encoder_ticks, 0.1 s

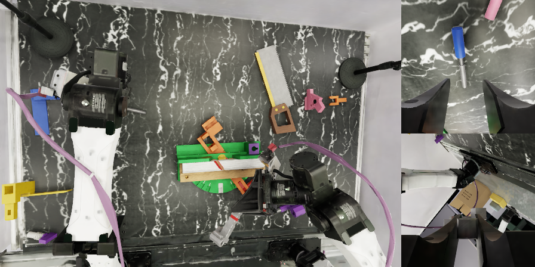R joints 26 99 77 -51 -51 59, 239 -19 183, -18 78 -60, -49 -60 -63, 18. L joints -4 145 146 -86 -18 -76, 496 291 86, 12 29 -95, 96 -28 3, 41. Camera 458 179 723, -6 -18 -98, 2 -98 18
2339,3171,2919,1467,1464,2721,18,2007,3694,3715,1073,1846,1180,41

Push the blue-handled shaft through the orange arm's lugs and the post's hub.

2339,3171,2919,1467,1464,2721,0,2026,3705,3691,1084,1891,1172,42
